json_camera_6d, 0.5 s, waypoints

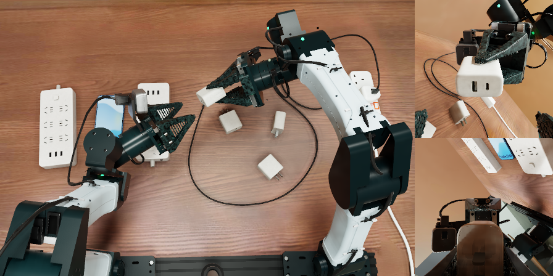R 19 -98 753, -91 29 30, 40 77 50, 27. L -50 -54 745, 84 -52 14, 37 38 -85, 78. Camera 905, 0 -30 -95
{"right": {"position": [0.019, -0.098, 0.753], "rotation": [0.085, -0.572, 0.816, 0.402, 0.769, 0.497], "gripper": 0.027}, "left": {"position": [-0.050, -0.054, 0.745], "rotation": [-0.391, -0.766, -0.510, 0.370, 0.377, -0.849], "gripper": 0.078}}

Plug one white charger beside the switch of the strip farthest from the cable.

{"right": {"position": [0.019, -0.097, 0.755], "rotation": [0.082, -0.576, 0.813, 0.406, 0.764, 0.501], "gripper": 0.000}, "left": {"position": [-0.008, -0.087, 0.754], "rotation": [-0.411, -0.769, -0.490, 0.347, 0.365, -0.864], "gripper": 0.080}}
